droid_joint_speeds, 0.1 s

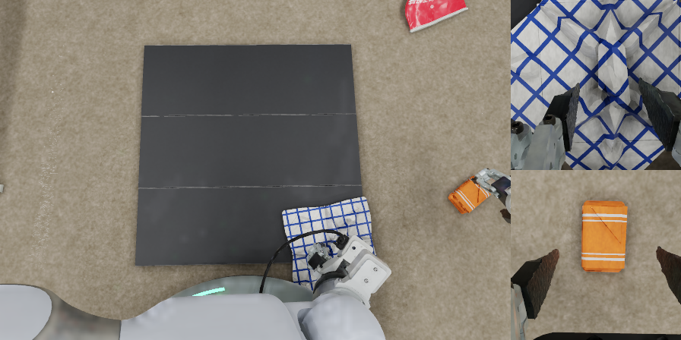R joints -76 38 14 85 111 -13 53, 302 -529 75, 16 -26 -95, -85 -53 0, 82. L joints 29 -91 76 -76 -90 24 -58, 217 -199 44, 26 -22 -94, -67 -74 -1, 51. Camera 287 -38 732, 17 -3 -99, -9 -100 2

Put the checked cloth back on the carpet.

[0.00, 0.00, 0.00, 0.00, 0.00, 0.00, 0.00, 0.19, 0.00, 0.00, 0.00, 0.00, 0.00, 0.00, 0.00, 0.91]
